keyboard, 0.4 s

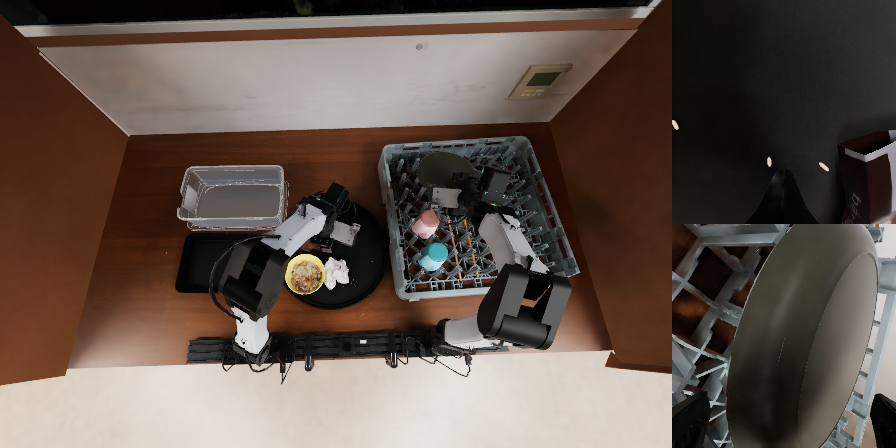R 348 772 410, -4 72 69, -3 -69 72, 84. L -41 870 298, 1 99 10, -24 10 -97, 0. Camera 895, -1 93 36, 100 1 0

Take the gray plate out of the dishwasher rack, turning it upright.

R> a1 s2 L> d1 r1
